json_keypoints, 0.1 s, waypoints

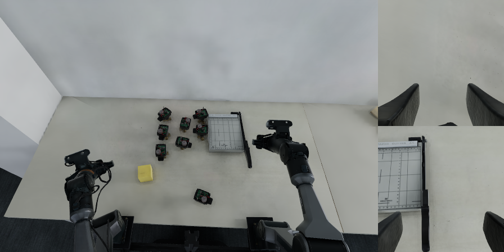R 320 -308 210, 63 -3 -78, -5 -100 0, 80. L 197 386 171, 58 28 -76, 44 -90 -1, 46. Camera -94 -2 937, 54 2 -84, 4 -100 0
{"right": {"points": [244.8, -303.9, 304.0, 322.2, -258.1, 210.3, 317.5, -357.6, 210.7]}, "left": {"points": [127.8, 352.2, 262.8, 211.5, 356.9, 170.8, 182.9, 415.9, 171.2]}}

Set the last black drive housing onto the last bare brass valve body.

{"right": {"points": [180.0, -322.1, 282.5, 257.7, -276.9, 188.8, 251.5, -376.0, 188.4]}, "left": {"points": [127.6, 351.8, 262.3, 211.4, 356.9, 170.6, 183.0, 415.9, 171.3]}}
